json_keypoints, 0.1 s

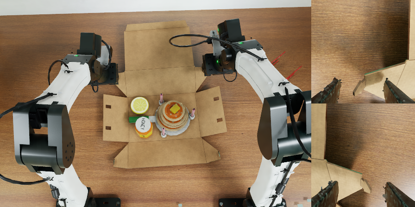R 458 -151 75, 34 20 -92, 16 -98 -15, 48. L 434 199 60, 34 -15 -93, -2 -99 15, 48. Camera 17 12 867, 36 3 -93, 0 -100 -3
{"right": {"points": [417.9, -174.3, 185.5, 453.1, -117.5, 80.1, 463.9, -184.2, 69.9]}, "left": {"points": [393.9, 216.9, 171.2, 433.6, 165.4, 64.7, 434.9, 232.9, 54.5]}}

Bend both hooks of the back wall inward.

{"right": {"points": [417.5, -171.4, 170.2, 449.8, -115.2, 63.5, 460.4, -182.1, 53.5]}, "left": {"points": [394.1, 216.9, 171.5, 434.0, 165.3, 65.1, 435.3, 233.0, 54.8]}}
